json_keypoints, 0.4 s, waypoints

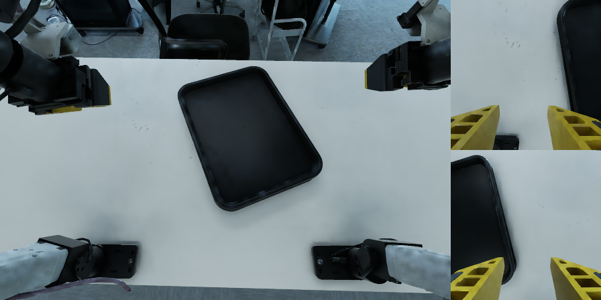R 335 -303 253, 44 13 -89, 14 -99 -8, 45. L 275 245 259, 28 -6 -96, 11 -99 10, 45. Camera 60 0 548, 39 0 -92, 0 -100 0
{"right": {"points": [281.8, -318.9, 359.3, 330.6, -270.7, 255.7, 339.3, -334.7, 250.3]}, "left": {"points": [241.7, 252.5, 373.7, 278.9, 213.2, 261.8, 271.5, 277.3, 255.6]}}

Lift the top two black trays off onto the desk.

{"right": {"points": [362.6, -265.8, 277.6, 393.7, -195.8, 179.8, 414.7, -254.5, 165.4]}, "left": {"points": [281.7, 137.5, 301.2, 300.0, 89.4, 188.1, 278.2, 149.0, 177.5]}}
